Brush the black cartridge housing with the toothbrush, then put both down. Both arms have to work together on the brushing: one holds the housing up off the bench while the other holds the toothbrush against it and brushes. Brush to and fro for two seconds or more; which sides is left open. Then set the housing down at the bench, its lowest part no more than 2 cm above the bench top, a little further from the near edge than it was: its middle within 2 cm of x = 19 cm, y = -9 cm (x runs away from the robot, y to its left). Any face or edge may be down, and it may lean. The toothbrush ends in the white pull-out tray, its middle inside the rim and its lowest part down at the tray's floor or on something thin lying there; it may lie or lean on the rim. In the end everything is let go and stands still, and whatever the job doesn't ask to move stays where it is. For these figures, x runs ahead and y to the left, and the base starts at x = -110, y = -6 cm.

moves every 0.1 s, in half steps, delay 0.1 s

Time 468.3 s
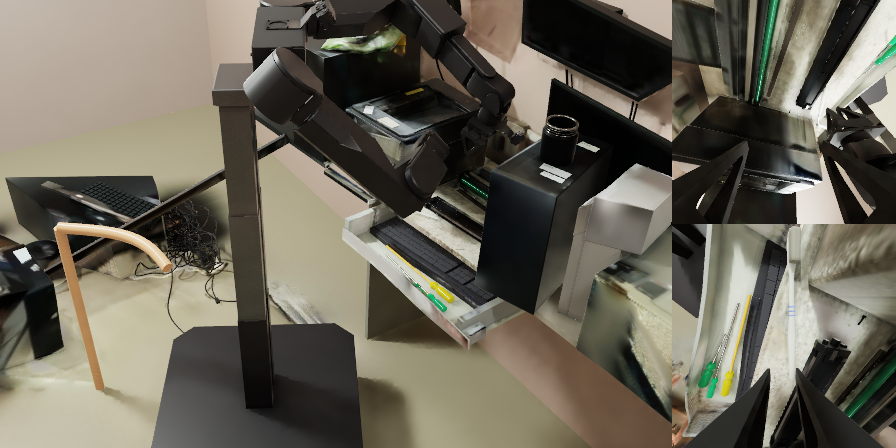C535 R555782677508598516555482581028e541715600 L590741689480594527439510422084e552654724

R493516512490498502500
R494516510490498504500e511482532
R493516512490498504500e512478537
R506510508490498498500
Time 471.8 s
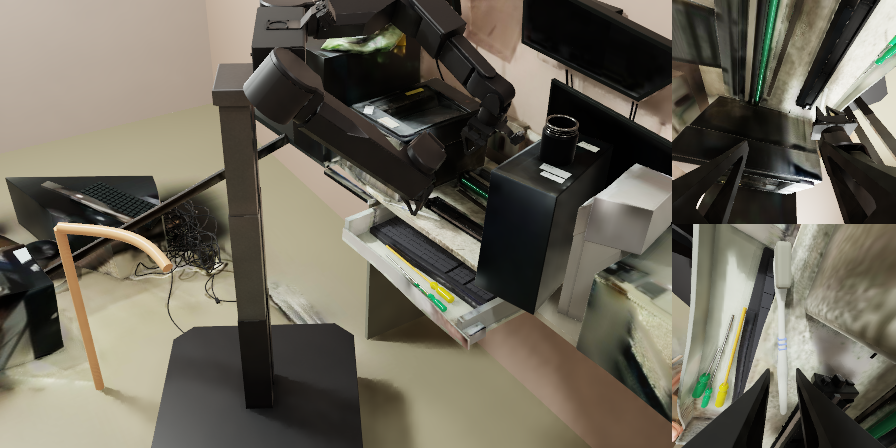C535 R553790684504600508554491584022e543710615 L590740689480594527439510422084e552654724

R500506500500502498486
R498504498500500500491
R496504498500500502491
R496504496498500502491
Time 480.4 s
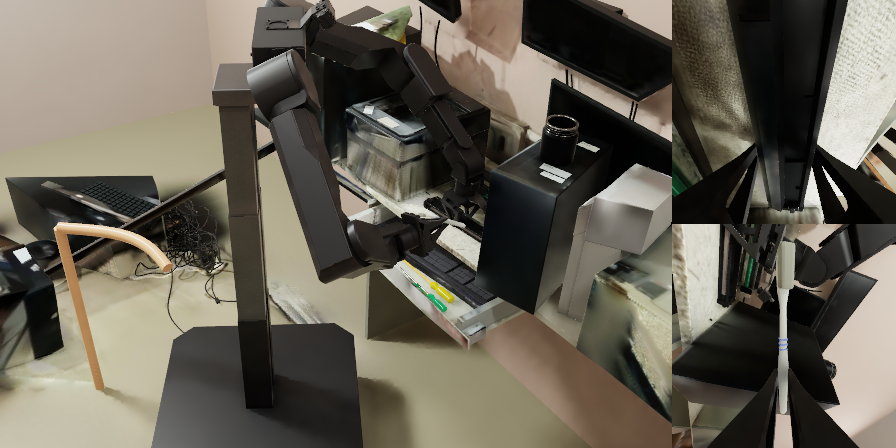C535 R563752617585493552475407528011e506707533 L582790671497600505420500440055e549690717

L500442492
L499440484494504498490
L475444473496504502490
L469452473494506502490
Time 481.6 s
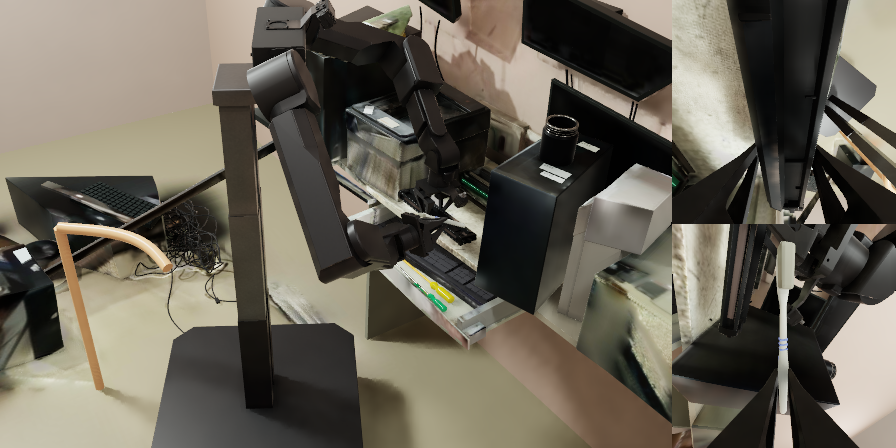C535 R563752617585493552475407528011e506707533 L559775657492600501415494447055e549686722

L440490489496508504490
R499504512 L442494495498508504490
R499508522 L450494504500506504490
R497508530 L450494504498506504490e491514516
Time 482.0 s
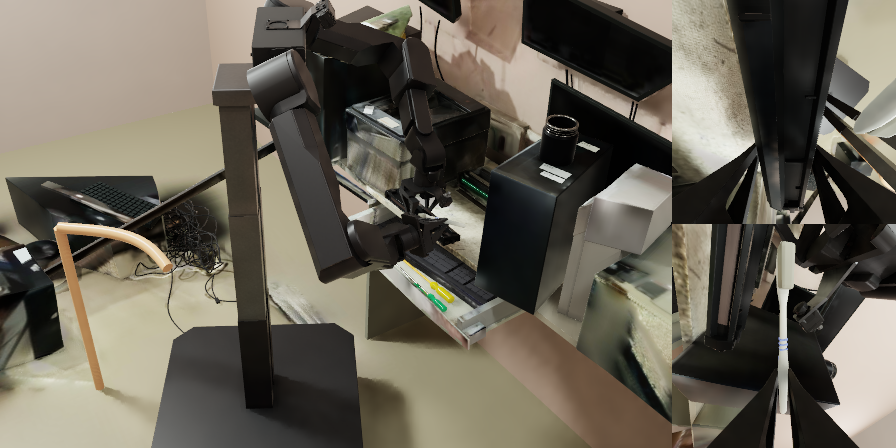C535 R564752617585494552476407529011e507708533 L549773654490600500413491451055e548688722

R495508530 L458496504e491514516
R495512524 L474498503
R493516522 L492494502
R491516522 L502496504
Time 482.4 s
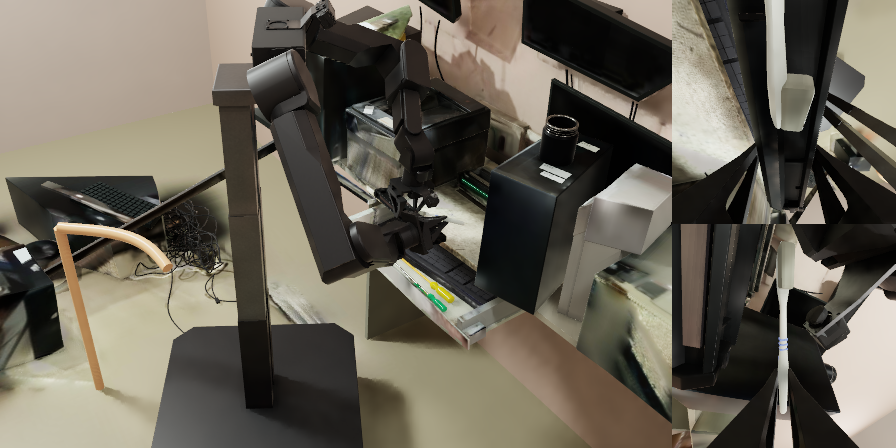C535 R564753621585493552475407529011e508710536 L542773654488599499412489453055e547690723

R491514520 L502496504
R491516514 L502496504
R491518512 L502496504
R489520512 L502496504
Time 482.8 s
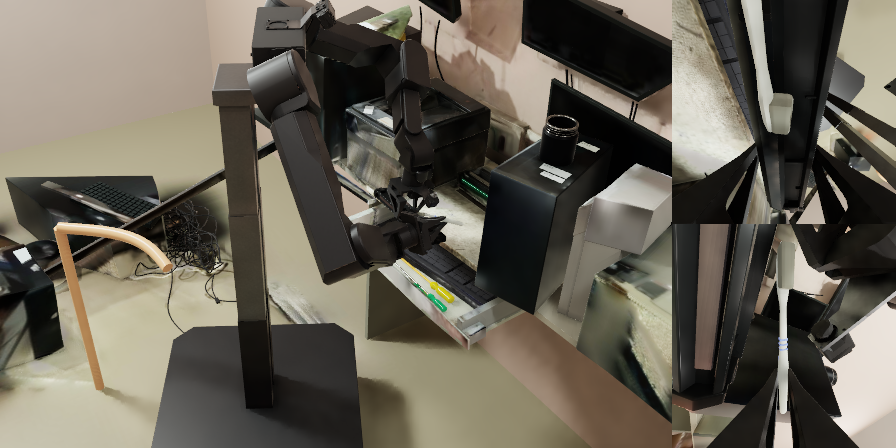C535 R563755623585493551475407529011e508713538 L542773654488599499412489453055e547690724

R491514512 L502496502
R494510508 L502498500
R494508506
R494508504
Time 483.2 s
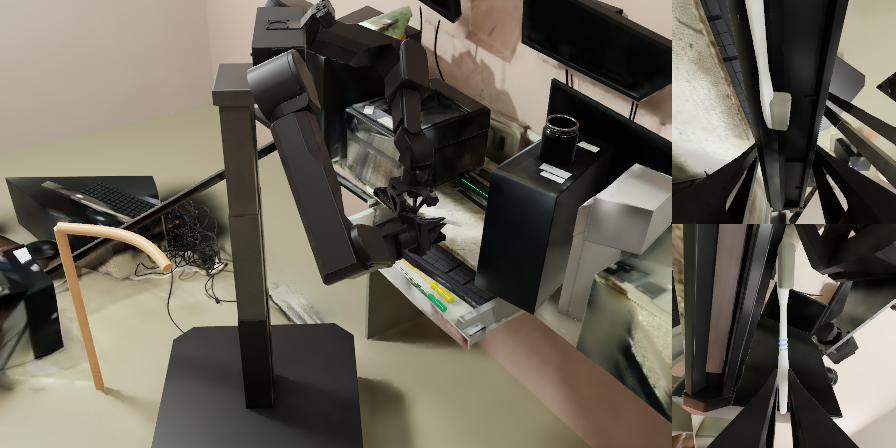C535 R563756624585492551475407528011e508714539 L542773655488599500412489453055e547690724

R494508504
R494508504
R494508504
R494508504
R496506502
R496506500
R496506500
R496506500
R485504525
R472504549
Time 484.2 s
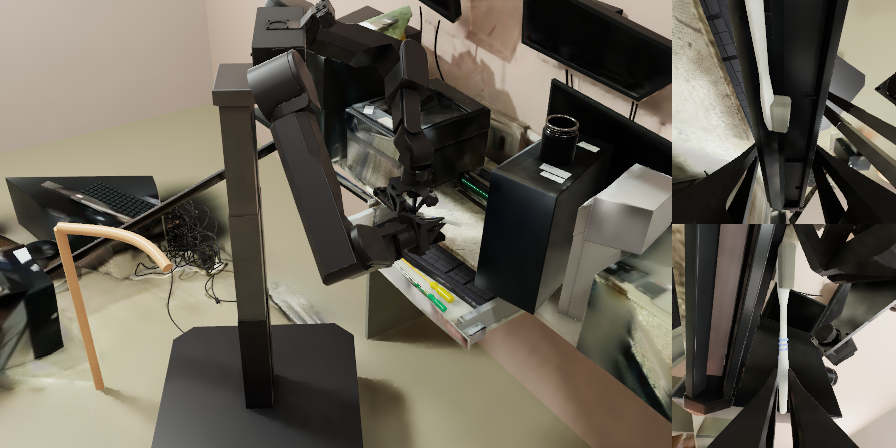C535 R563756625585492551475407528011e508714539 L542773655488599500412489453055e547690724

R472502545 L502498496
R477502525504496504491 L504496494
R503500478 L504496494
R522500447 L504496494
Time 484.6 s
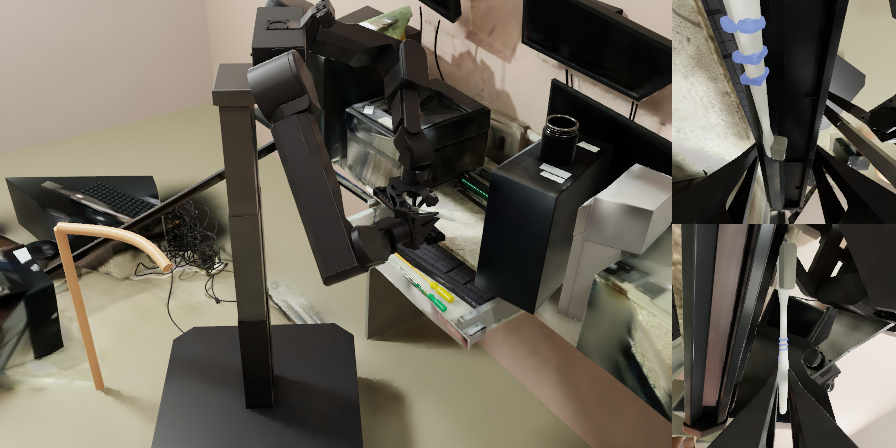C535 R560757631585492552475407527010e508717542 L542773655488599500413489452055e547690725

R527500443
R535498443492506496491 L502500504
R539500442494506498491 L504500506
R526500461494506498491 L502500506
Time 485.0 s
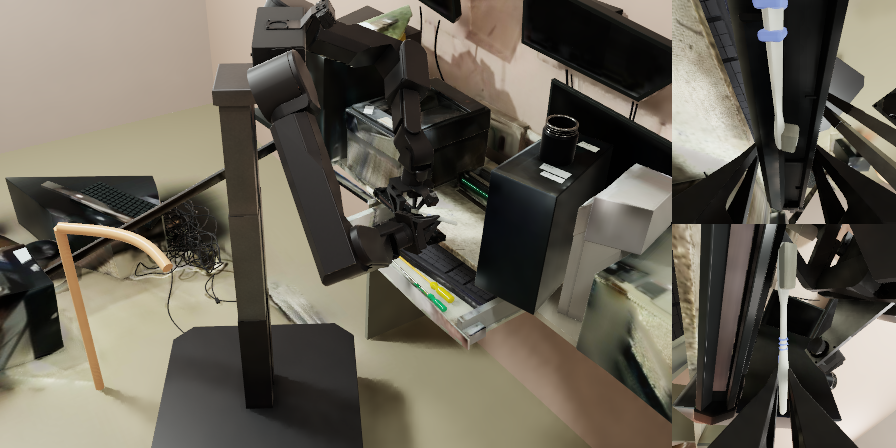C535 R561757627584492554475406524010e508715540 L542772654488599499413489453055e547690724

R510500490492506496491 L502502506
R491500530494504498491
R476500553
R476500543e491526518 L502496496
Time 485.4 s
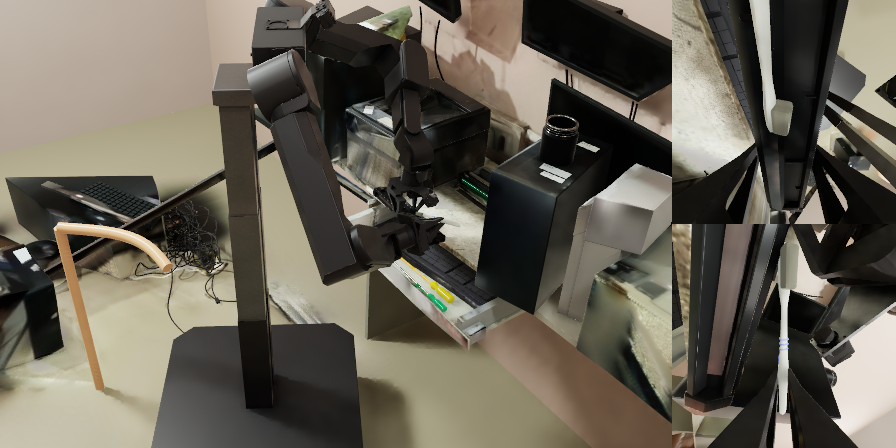C535 R562757626586492551474408529010e508715540 L542773655488599501413490452055e547690724

R479502525e488516507 L502496494
R492500502 L502496492
R511498470 L502496494
R526498445 L502496494
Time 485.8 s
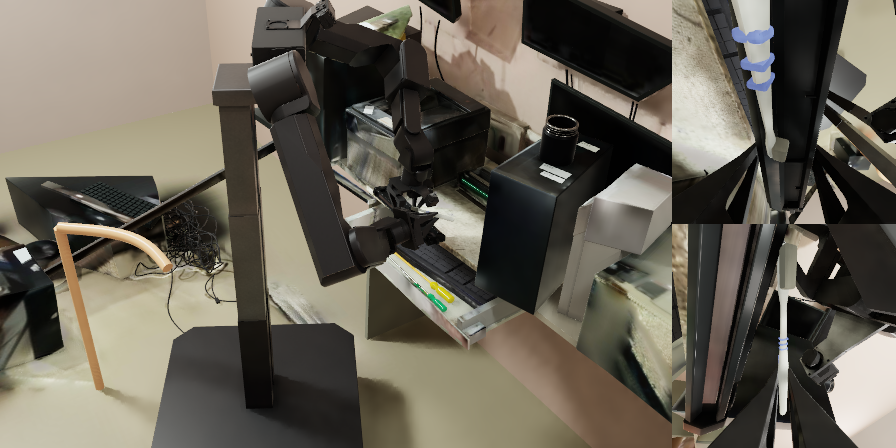C535 R560757631585492552475407528010e507718542 L542773656488599501413490452055e547690725

R529502441496504500491
R537504440492508498491 L496506504
R539504440494506498491 L496506506
R526504461492506498491 L496506506
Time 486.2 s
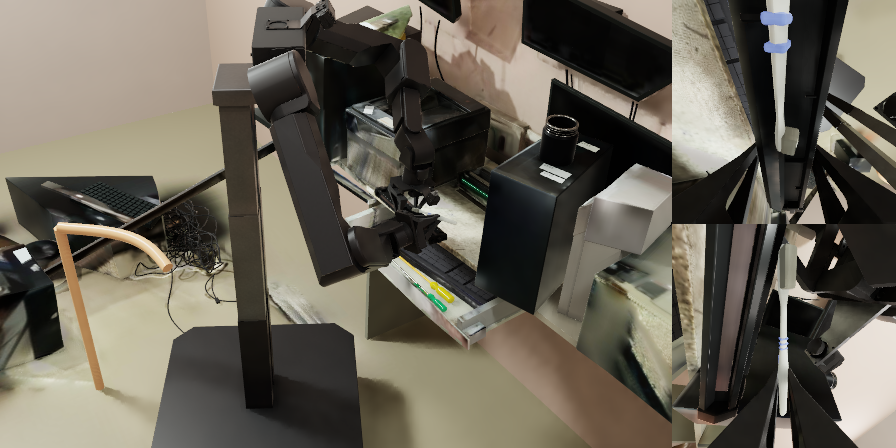C535 R561757627584492554475406524010e507716540 L543772654489599499413490453055e547689724

R513504487490508498491 L496506506
R491502526494506498491 L496506504
R476502551 L496502502
R476504543 L496502500
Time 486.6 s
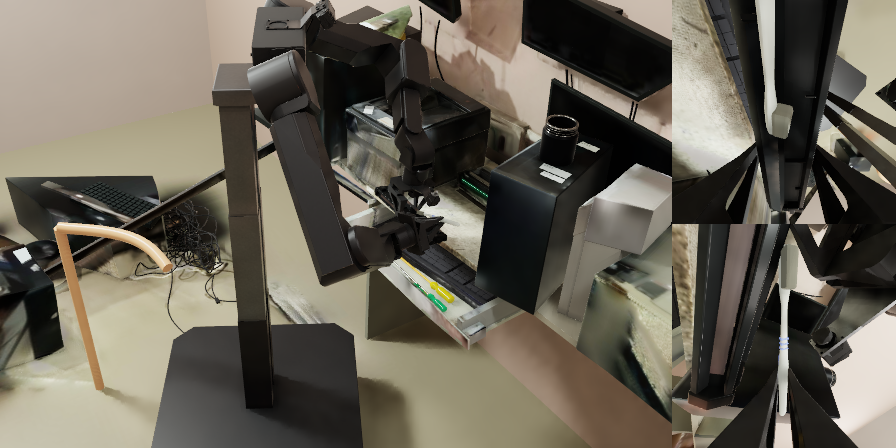C535 R562757626586492551474408529010e507715540 L543773655489599501413490452055e547689724

R481502523 L498498494
R490500504 L498498494
R505500472 L498498494
R520500445 L498498494
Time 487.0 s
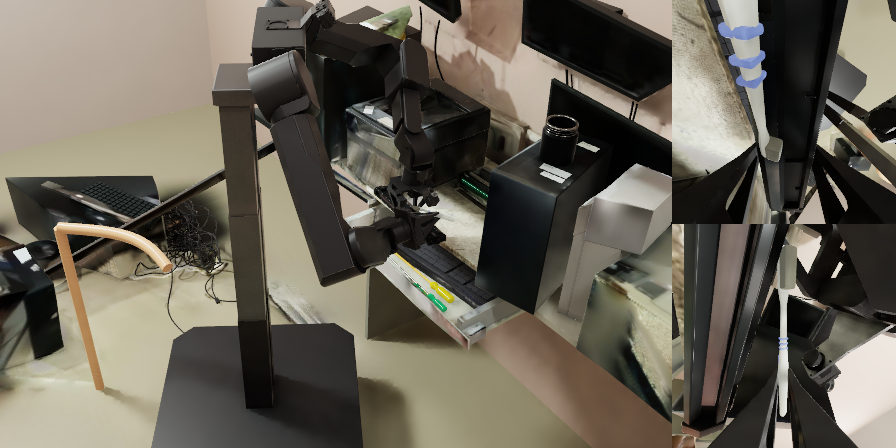C535 R560757631586492551475407528010e507718543 L543773656488599501413490452055e547690725

R525502443
R533502443492504498491 L498504504
R537504444494504498491 L500504506
R524504461494506498491e491490486 L500504504
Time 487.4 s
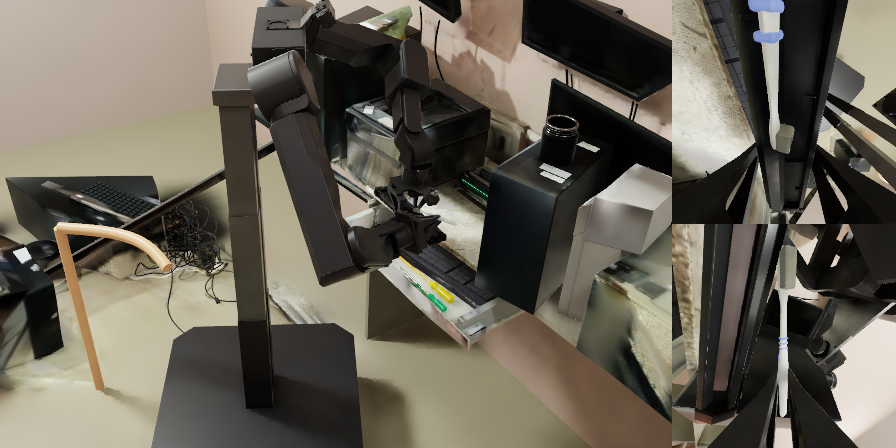C535 R561757626584492554475406524010e506716540 L543772654489599499413489453055e547690724

R510502490492508498491e490504498 L500504504
R487504527496506500491 L500504504
R472502549
R474500547 L502498496
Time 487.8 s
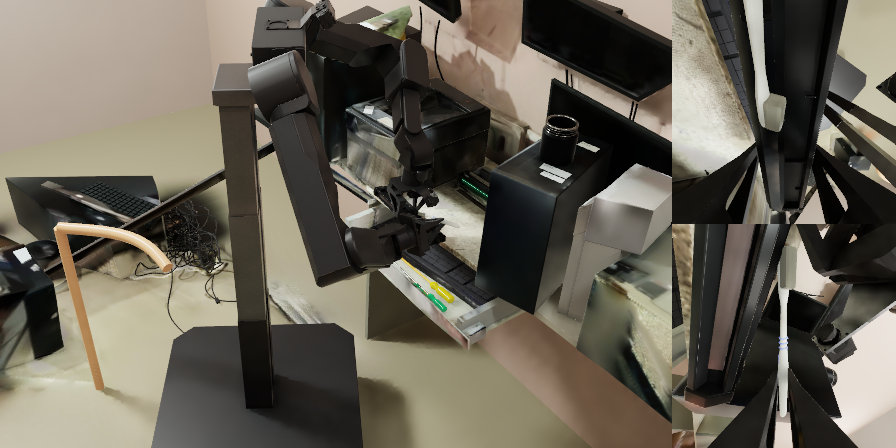C535 R562757626586492551475408529010e505716539 L542773655488599501413490452055e547690724

R481498527 L504494496
R490496508 L504494496
R501498488 L504494496
R507498476 L504496496
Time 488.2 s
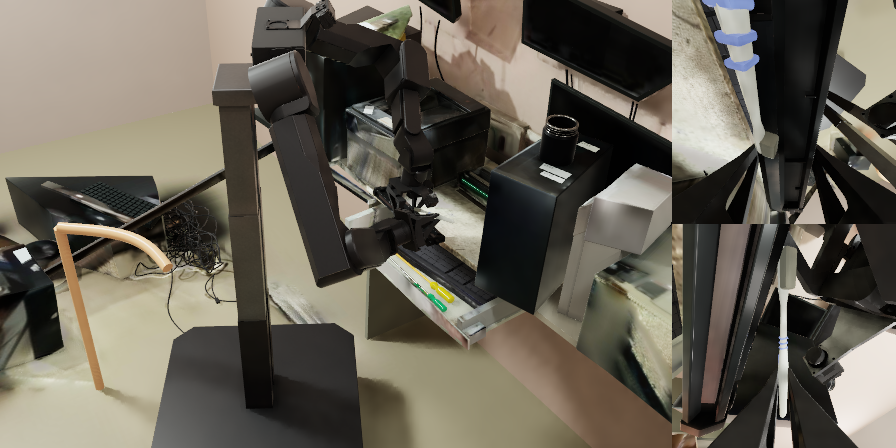C535 R560757630586492551475407528010e505719542 L542773655488599500413489452055e547690724

R513498467
R518500459 L502500504
R522500461496504498491 L502500504
R523500467494504498491 L502502504
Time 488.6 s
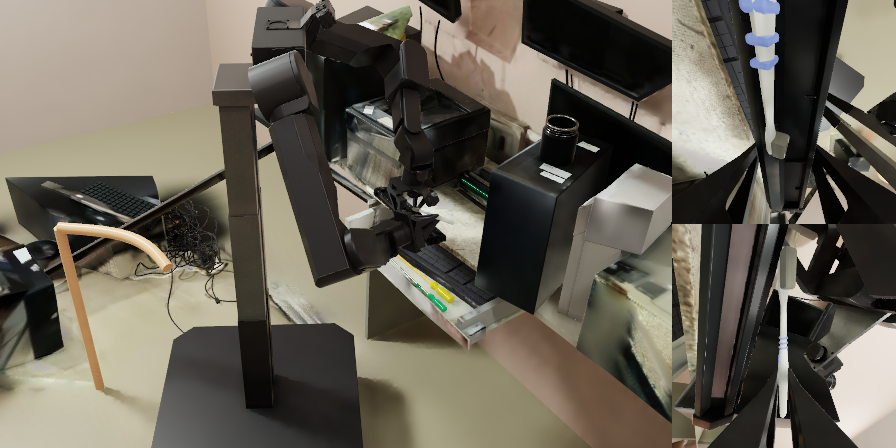C535 R560757628584492553475407525010e505717540 L542772654488599499413489452055e547690724

R524500465494504498491 L500502504
R526500461494504498491 L500502504
R528500457494506498491 L498502504
R528500459494506498491
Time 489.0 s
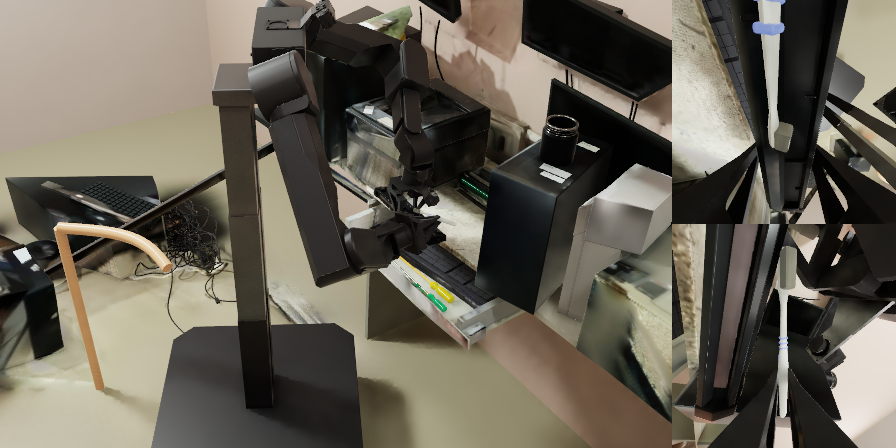C535 R560757627584492554475406525010e505717540 L542772654488599499413489452055e547690724

R526500463494506498491
R523500467494506498491
R521500471494506498491
R521500473494506498491
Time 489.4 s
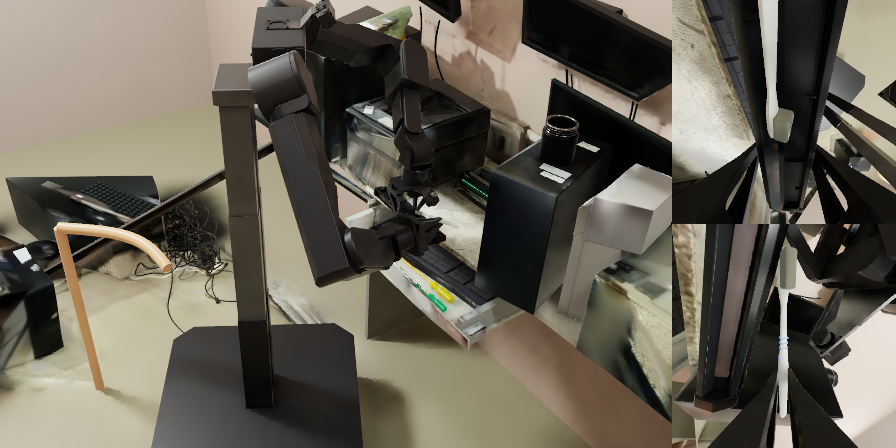C535 R561757625584492554475407525010e505716539 L542772655488599500413490453055e547690724

R521498471494506498491
R521498473494504498491
R515502477
R509502486
R504502494
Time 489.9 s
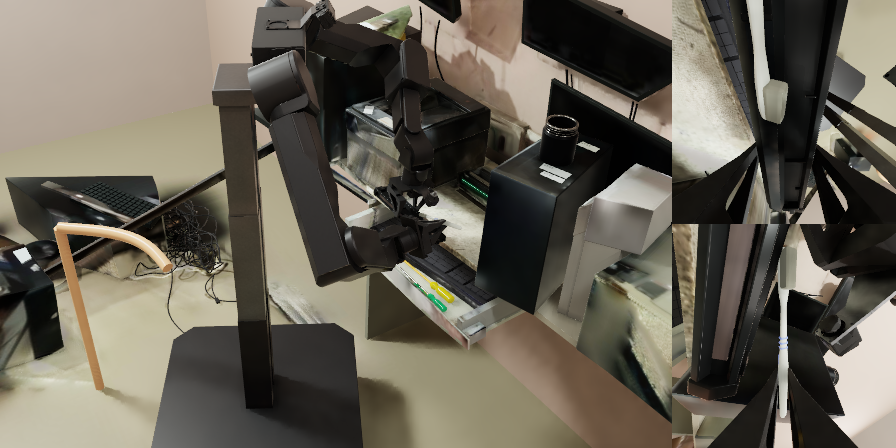C535 R563757622585492553474407527010e505714538 L542772655488599500413490453055e547690724

R504502494
R504502494
R507482486
R509462476500502502491
R483456471495504516491 L522504501
R455456480495504530491 L546510506502498498490
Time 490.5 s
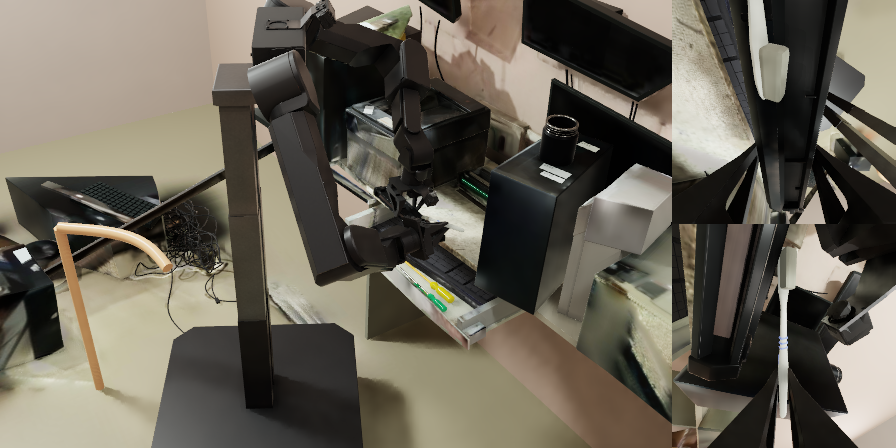C535 R565756618587498550480407532010e505711535 L542772654488599499412489454055e547689724

R443466520499498532491 L570512511504490494490
R443476556503496532491 L574512511504490494490
R454486582507496534491 L566514509502492496490
R462480596509496532491 L562518513502492498490
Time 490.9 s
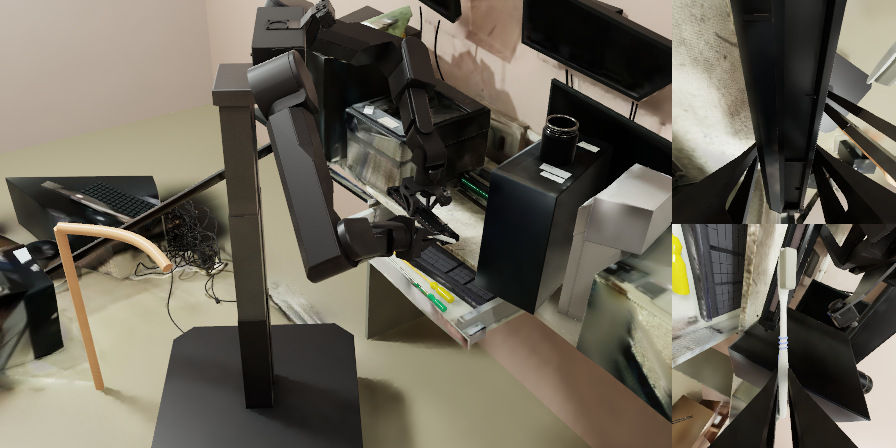C535 R557761613587528541508411544010e503704529 L552773656491600500412492452056e548688724

R472478599507498528491 L559518519504492498490
R472478597507498528491 L563516523504490496490
R472482593507498528491 L561514523502492496490
R476480589505500526491e528542551 L559516525502492496490
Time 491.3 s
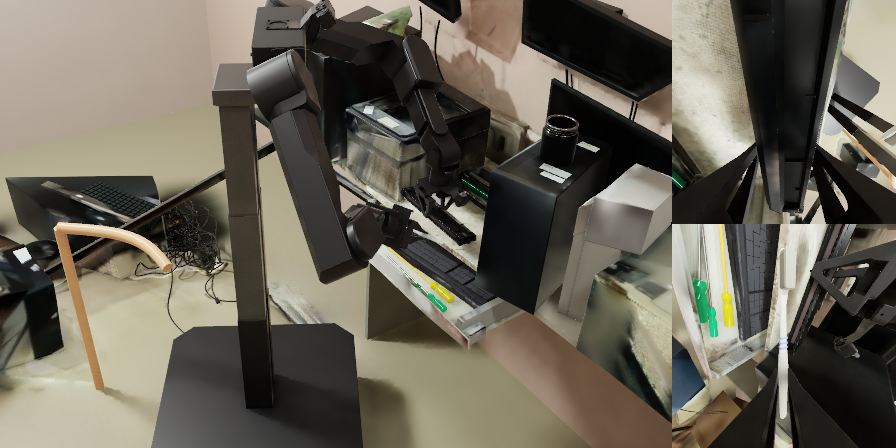C535 R551767623577554535534420549010e507709535 L563775659492600501414494450056e549686723

R480482591505502528491e528544557 L557516528504490498490e498508502
R482482593507502528491 L555514530504490498490e496510502
R484492593507500526491 L553518532502492496490
R492502586503502526491 L546524538504494498490
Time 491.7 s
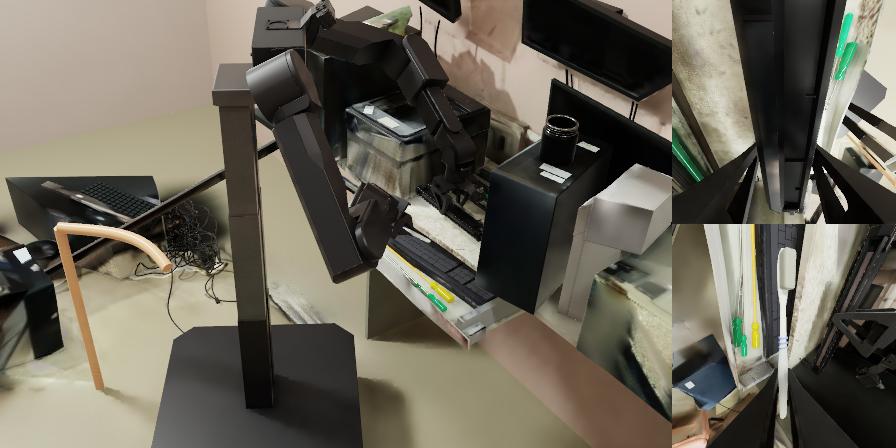C535 R544772635561574529555434551010e512717546 L574776664495600501415496447056e549686724

R497518578499504526491 L544524540504492498490
R501522578499506524491 L544522536504490498490
R503512560501506516491 L531518525504494498490
R505514560501504514491 L529520519504494498490
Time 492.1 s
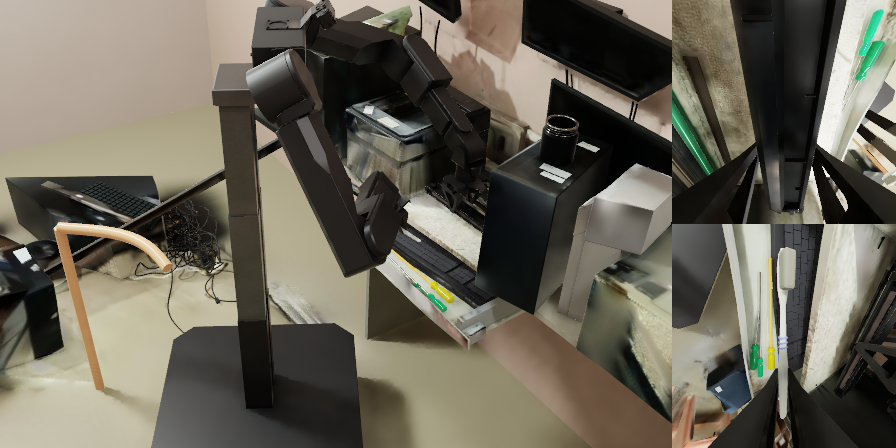C535 R540780646544587524570451552010e517724559 L582778670496600503417498445055e549686723

R499524562499504522491 L529522517
R505520562499504516491 L527522519
R505516570501504516491 L523528523
R499524566499506522491 L521534523
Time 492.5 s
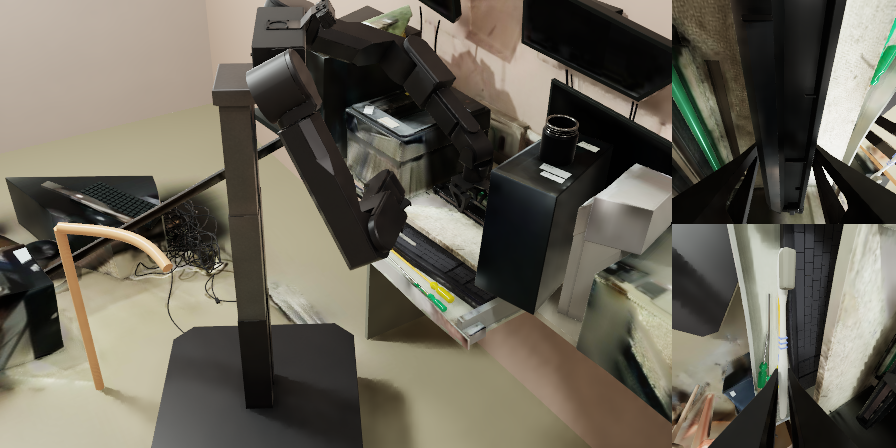C535 R538788654529594518578465552010e519729570 L587779672497600503417499444055e549686721

R505522560497506516491 L515534519
R503526560499504514491 L511536517
R502538552499504516491 L507542516
R502534546499504512491 L503544516504496502490
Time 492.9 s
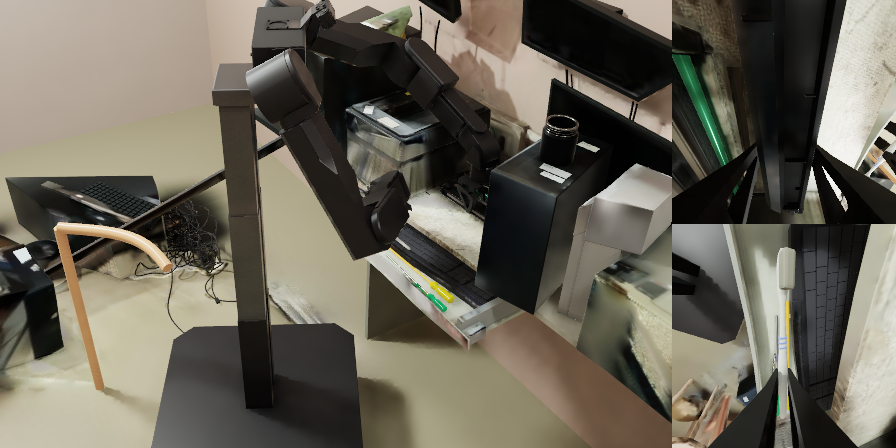C535 R536797662515598513584480551010e521732581 L593781673498600502417500444055e550687718

R504536536 L495544516504496502490
R503536528504500500491 L489540514
R499530518 L485538511504498504490
R499522522 L486534507
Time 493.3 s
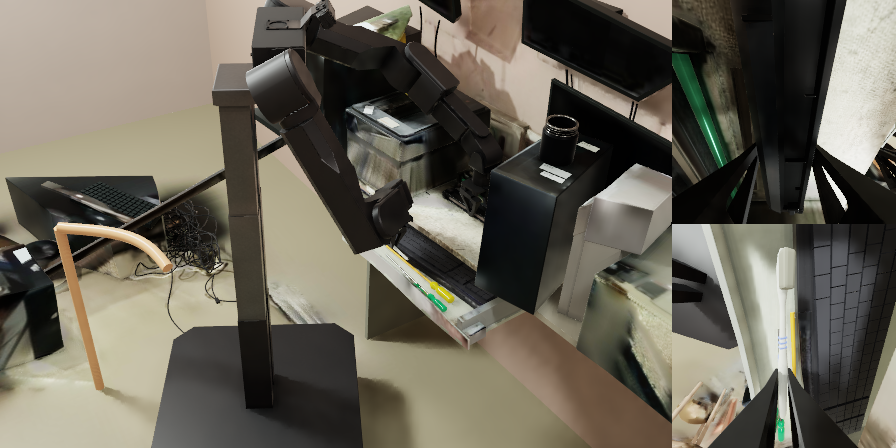C535 R536806664510599512586486549010e521733587 L594784674499600502418500443055e550688716

R497514526506498496491 L486530507
R493512526506498496491 L486530507
R491508526506498498491 L486530507
R489500528506498498491 L486528509
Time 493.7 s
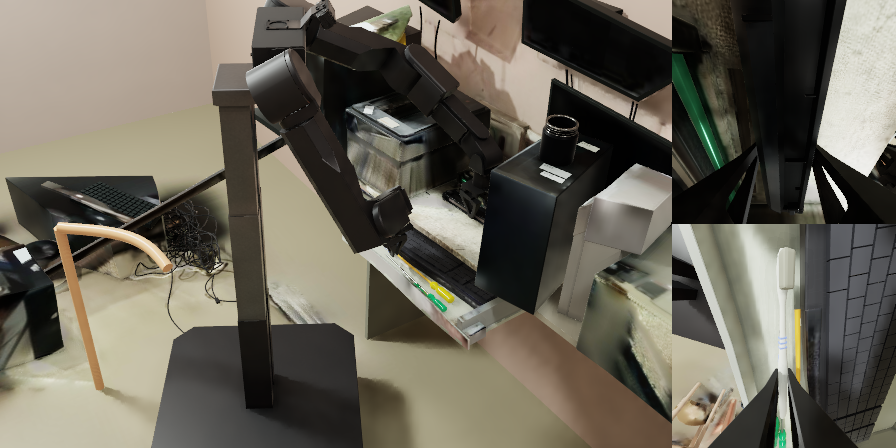C535 R536813663510599511586486549010e521733589 L595786674499600502418500443055e549689715

R493494532506498496491 L484526507
R493494534508498498491 L486524507
R491498532508498498491 L486524507
R491500528506498496491 L486524507
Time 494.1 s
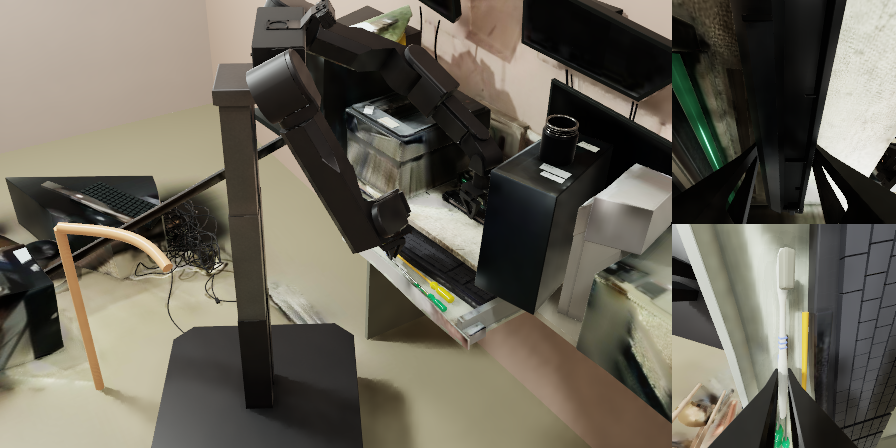C535 R536815663510599511586486549010e521734589 L594786675499600502418500443055e549690714

R489500528506498498491 L486518505
R491496530506498498491 L494510504
R495488532506498496491
R497484534508498498491
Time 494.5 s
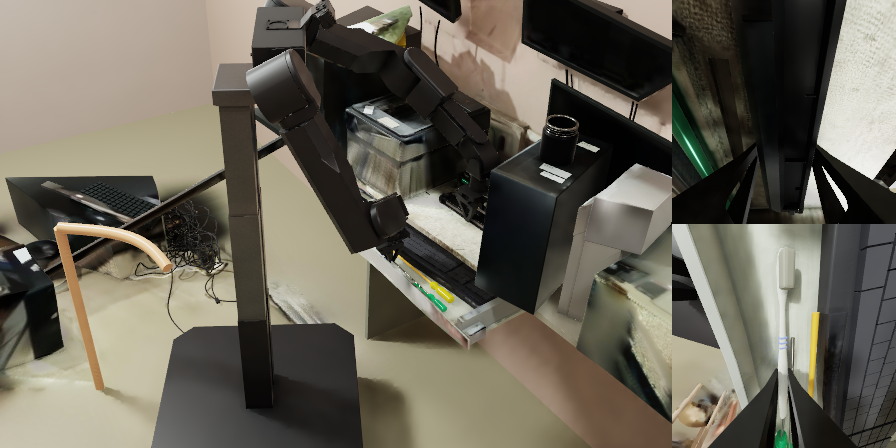C535 R535817662510599510586486549010e520734590 L593789675497600503418500443055e549691714

R495484534508498498491
R497484532508498496491
R497484532508498498491
R495486528506496498491
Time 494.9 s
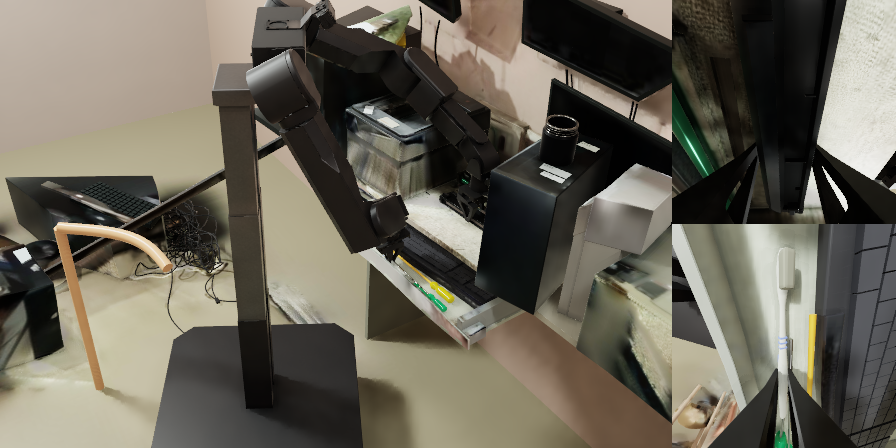C535 R535817662511599511586485549010e520734590 L593789676497600504418500443055e549691714

R497490520
R497492512
R500494506
R502496502
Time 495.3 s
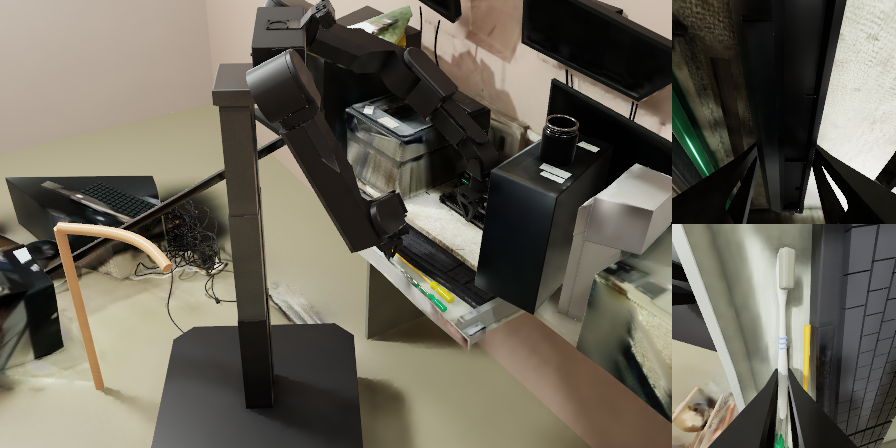C535 R534816665511599513586484549010e520734591 L593789675497600504418500443055e549691714

hold
hold
hold
R502500498500500500514 L498500500500500500521
R502502498500500500509 L498500500500500500521
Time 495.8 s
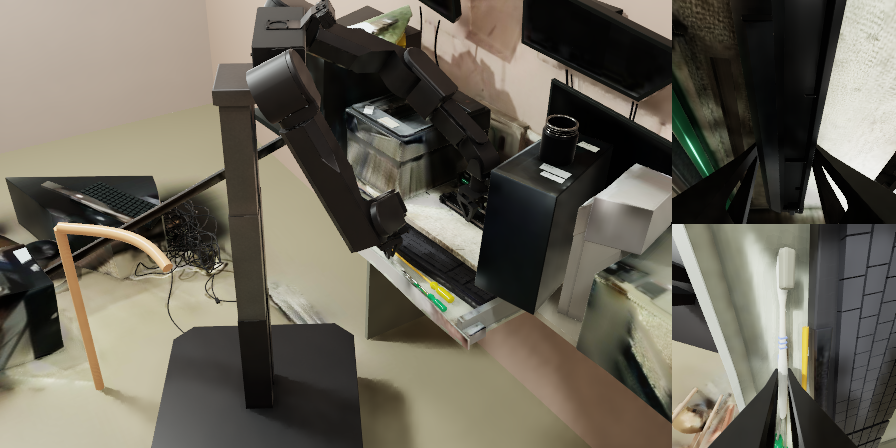C535 R534816666511599513585484549010e520734591 L593789675497600504418500443056e549691714

R502502498500500500507 L498500500500500500519
R502502498
hold
hold
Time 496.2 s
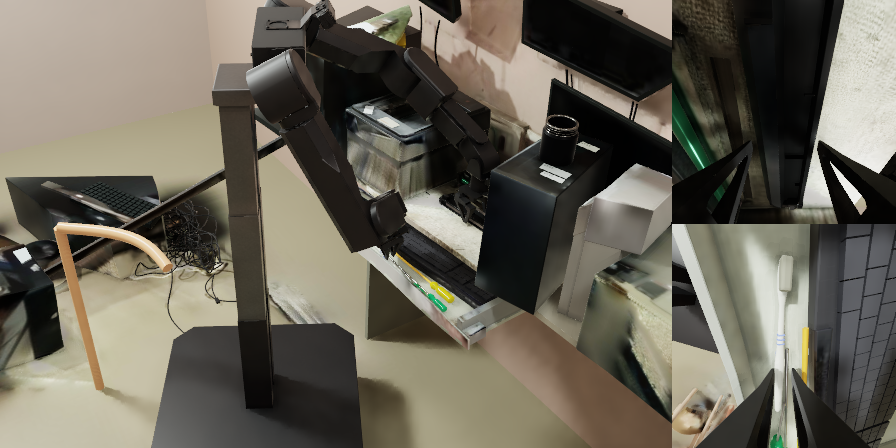C535 R534816666511598514585484550019e520734591 L593789676497600504418500443074e549691714

hold
R500488496 L500478500
R500474498 L500454500
R504454496 L504422500
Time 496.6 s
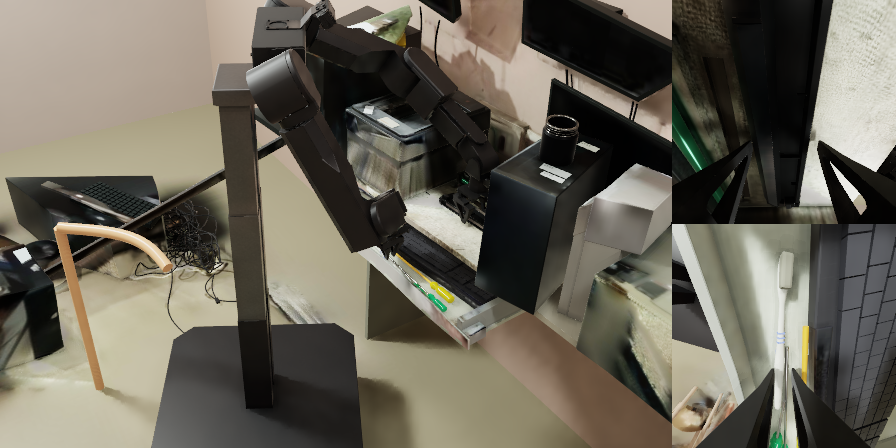C535 R534815666511599512585484550019e520734590 L591789675496600505418500443074e549690715

R513446485 L518392503
R523440471 L520380495496500496500
R529436467 L511384488494502498500
R527446477 L505428488494502498500e499468532
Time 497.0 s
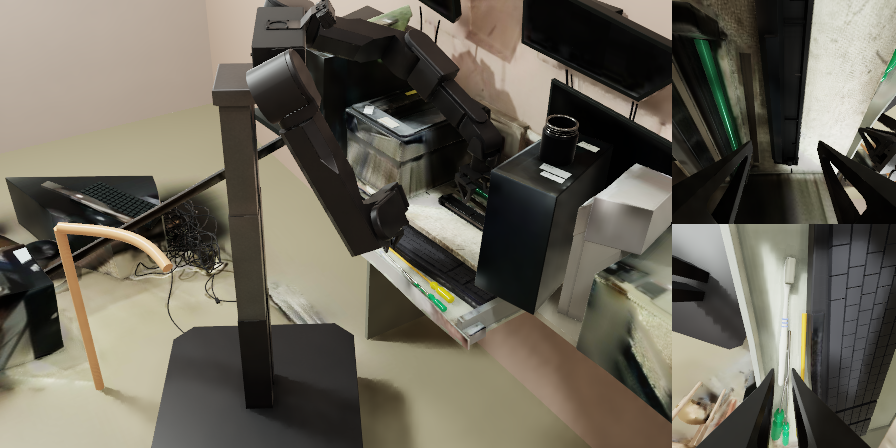C535 R534806662509599512585486551019e520733585 L591771676496600506418500443075e550681723

R521462487 L506466494e497490516
R512474493 L506490500
R510478492 L502496502
R514478491 L502496502
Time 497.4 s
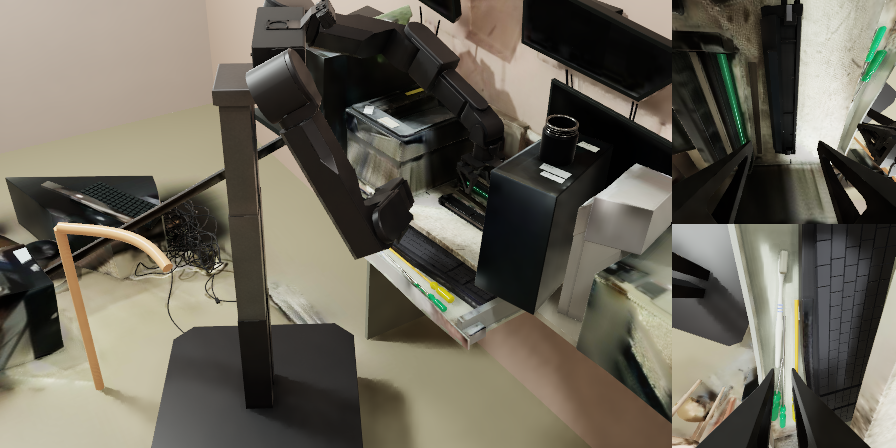C535 R536800659510599513585485551019e521731580 L592765675497600504417500444075e550678726

R514478491 L502496502
R514480491 L504496504
R512482491
R510486492
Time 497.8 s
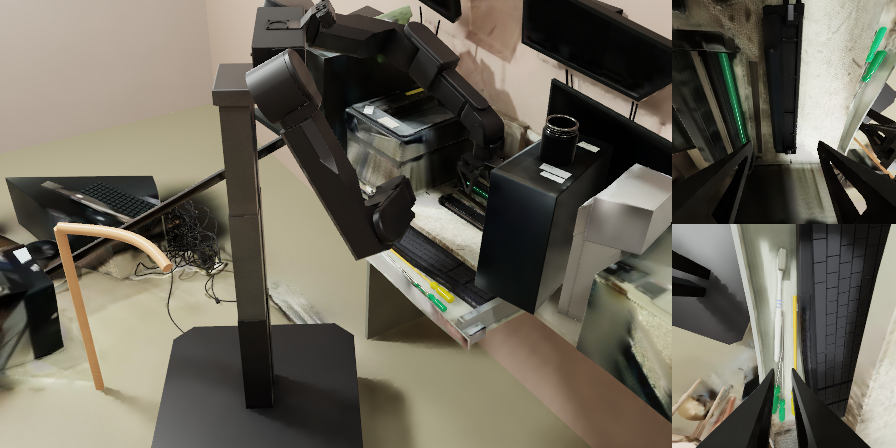C535 R537798658510599513585485551019e522730579 L592765675497600504417500443075e550678726

R510490496
R508492498
R508492498
R508492498
R508492498
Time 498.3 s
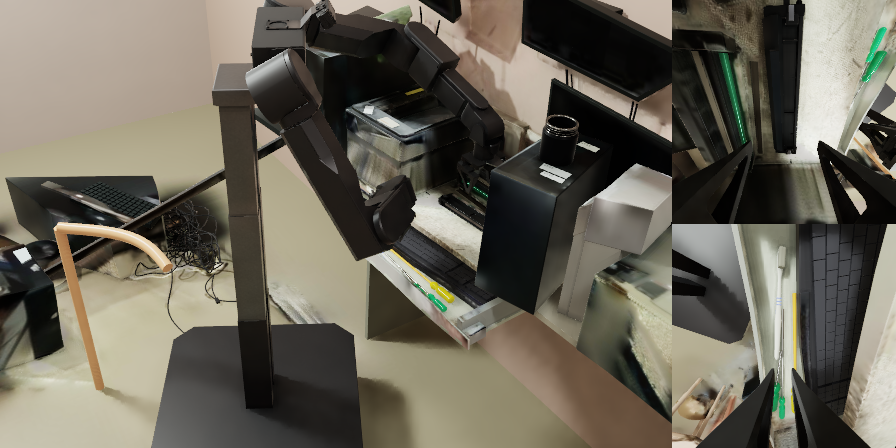C535 R537797657510599513585484550019e522730578 L592764675498600504418500443075e550678726

R508494498
R504498498
hold
hold
